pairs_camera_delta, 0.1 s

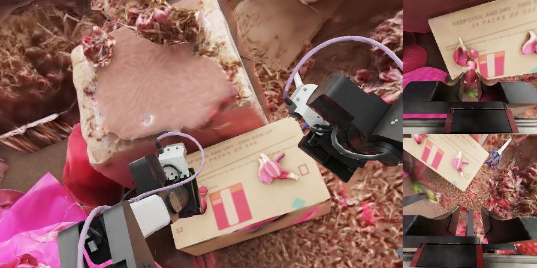R 252 34 736, -10 8 99, 60 -79 12, 57. L -24 160 949, 24 -7 97, 95 -18 -25, 31. Camera 1114, -31 -38 -87

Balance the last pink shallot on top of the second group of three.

R: position x=+0 y=+0 z=+0 grip=+1 | L: position x=-6 y=-26 z=+4 rotation rx=+6.9 ry=-0.1 rz=-0.2 grip=-6
